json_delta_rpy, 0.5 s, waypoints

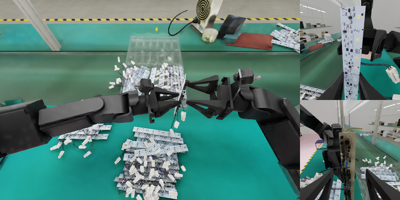R 418 -83 234, 19 98 0, 98 -19 -1, 56. L 419 -47 201, 18 -98 1, -98 -18 0, 24. Base. Camera 217 26 544, 50 1 -87, 1 -100 -1

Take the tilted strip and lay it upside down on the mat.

{"right": {"position": {"x": 2.1, "y": 21.3, "z": 1.1}, "rotation": {"roll": 0.1, "pitch": -0.3, "yaw": 0.2}}, "left": {"position": {"x": 0.0, "y": 0.0, "z": -0.1}, "grip": 0.20}}
